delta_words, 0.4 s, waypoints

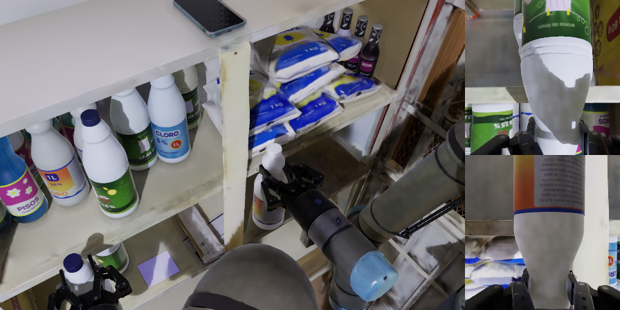R 84 660 565, -50 7 86, -86 0 -50, 43. L -278 683 341, -51 17 84, -85 -1 -52, 48. Camera 712, 0 74 67, 100 0 0

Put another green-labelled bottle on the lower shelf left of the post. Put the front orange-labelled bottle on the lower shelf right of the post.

R right 73 down 92 away 56 cw 11 close 39 L left 27 down 104 away 22 ccw 1 tipright 1 close 40
